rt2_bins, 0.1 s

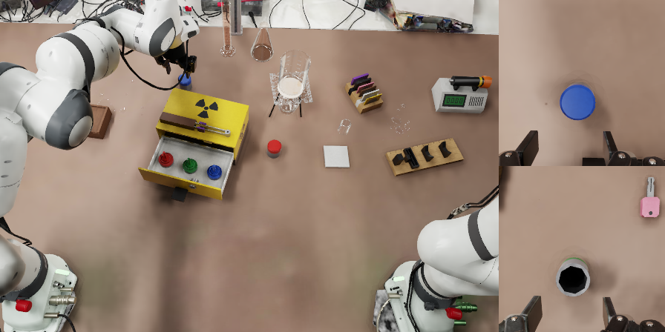R 391 -924 114, 1 -3 -100, 50 -86 3, 62. L 674 200 106, 6 -1 -100, -24 -97 -1, 65. Camera -198 -30 1184, 44 -1 -90, 2 -100 2

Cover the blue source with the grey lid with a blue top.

0 128 128 128 128 128 128 76 128 128 128 128 128 128 69
